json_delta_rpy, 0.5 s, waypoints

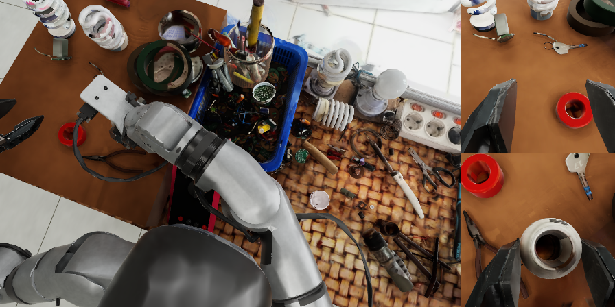R 206 259 150, 9 60 -79, 98 -21 -5, 46. L 147 403 200, 85 -10 -52, -11 -99 1, 55. Camera 112 6 689, 20 8 -98, 38 -92 0

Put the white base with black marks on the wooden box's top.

{"right": {"position": {"x": 9.2, "y": 3.8, "z": -38.0}, "rotation": {"roll": -0.4, "pitch": -1.6, "yaw": -1.1}, "grip": 0.75}, "left": {"position": {"x": 0.3, "y": -0.2, "z": 0.0}, "rotation": {"roll": 0.1, "pitch": -0.1, "yaw": -0.1}, "grip": 0.70}}
